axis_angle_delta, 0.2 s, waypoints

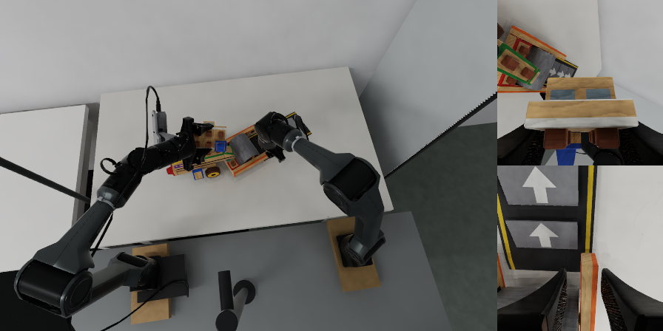R 341 -91 51, 3 3 -100, -89 -45 -4, 37. L 314 87 236, 53 -64 -56, 60 -18 78, 63. Camera -46 -5 908, 37 -2 -93, -9 -100 -2

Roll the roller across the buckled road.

right position: -0.2 0.1 -1.7; rotation: -0.26 0.96 0.10 0.3; gripper: 3.6
left position: 0.0 0.1 0.0; rotation: 0.63 -0.09 0.77 0.4; gripper: 2.2
